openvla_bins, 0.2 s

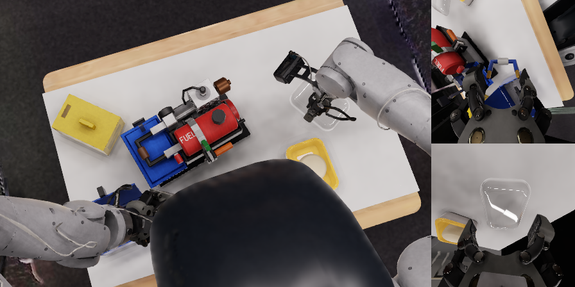R 252 -103 1276, 0 18 98, 59 -79 14, 115. L -101 150 1125, 53 -2 84, -14 98 12, 72. Camera 1270, 0 -20 -98

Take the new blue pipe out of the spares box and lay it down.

125 128 119 141 123 101 159 139 129 136 125 140 101 65
